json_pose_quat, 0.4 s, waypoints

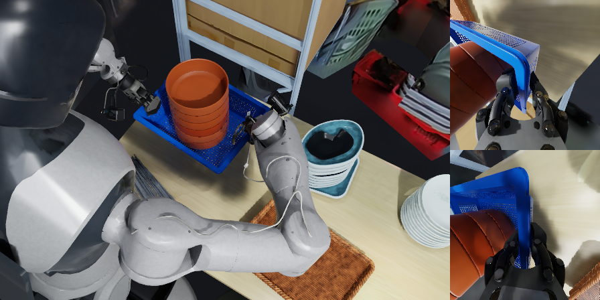R 496 -171 133, 36 44 -82, -8 -86 -50, 10. L 409 131 134, 7 -61 -79, 6 79 -61, 16. Camera -134 -463 1277, 41 25 -88, 52 -85 0
{"right": {"position": [0.496, -0.171, 0.133], "rotation": [0.248, -0.950, 0.086, -0.167], "gripper": 0.010}, "left": {"position": [0.409, 0.131, 0.134], "rotation": [0.045, 0.017, 0.945, -0.323], "gripper": 0.016}}

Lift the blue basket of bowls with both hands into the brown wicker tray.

{"right": {"position": [0.373, -0.268, 0.136], "rotation": [0.245, -0.951, 0.093, -0.164], "gripper": 0.000}, "left": {"position": [0.292, 0.033, 0.137], "rotation": [0.040, 0.028, 0.944, -0.326], "gripper": 0.000}}
